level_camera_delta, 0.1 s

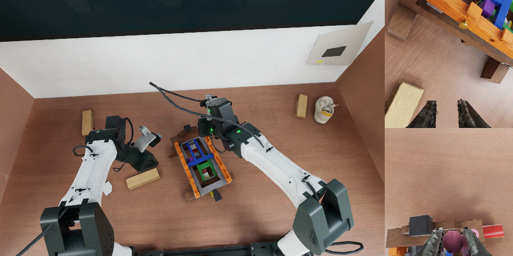R 35 658 392, -38 69 62, 92 24 30, 14. L -145 713 253, 53 84 7, 69 -39 -61, 20. Camera 865, -1 88 48, 100 1 0

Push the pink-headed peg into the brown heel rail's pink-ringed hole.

R506527509512492474486 L462540487523537532500
